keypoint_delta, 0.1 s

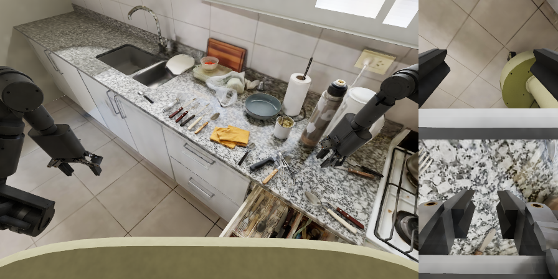R 419 600 431, -4 99 11, -10 -11 99, 24. L -409 564 352, 1 100 -2, 100 -1 2, 78. Base. Camera 688, 0 75 66, 100 0 0

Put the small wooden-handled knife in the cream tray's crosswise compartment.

R560511518498499486516502496 B500500500
